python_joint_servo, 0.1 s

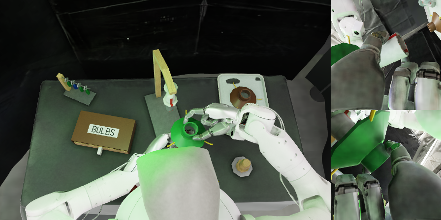R joints 33 -57 59 113 -75 32 9, 350 -65 296, -38 78 -50, -90 -43 1, 48, tips -53 -66 200, -51 -127 200, -26 -78 97, -6 -80 91, 13 -86 81. L joints 31 -41 18 106 -72 -32 3, 348 -58 154, 5 -98 -18, 98 8 -16, 40, tips -48 73 196, -48 124 197, -25 79 97, -4 81 92, 15 86 82. Camera 48 38 1169, 40 -2 -92, -3 -100 0
right.servo_j([0.568, -0.990, 1.028, 1.974, -1.306, 0.558, 0.156])
right.gripper.move(0.048)
right.move_thumb(-0.053, -0.066, 0.200)
right.move_index(-0.051, -0.127, 0.200)
right.move_middle(-0.026, -0.078, 0.097)
right.move_ring(-0.006, -0.080, 0.091)
right.move_little(0.013, -0.086, 0.081)
left.servo_j([0.537, -0.713, 0.306, 1.848, -1.260, -0.566, 0.045])
left.gripper.move(0.040)
left.move_thumb(-0.048, 0.073, 0.196)
left.move_index(-0.048, 0.124, 0.197)
left.move_middle(-0.025, 0.079, 0.097)
left.move_ring(-0.004, 0.081, 0.092)
left.move_little(0.015, 0.086, 0.082)

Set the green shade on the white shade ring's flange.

right.servo_j([0.673, -1.029, 0.927, 1.962, -1.291, 0.551, 0.144])
right.gripper.move(0.035)
right.move_middle(-0.026, -0.077, 0.097)
right.move_little(0.013, -0.087, 0.081)
left.gripper.move(0.027)
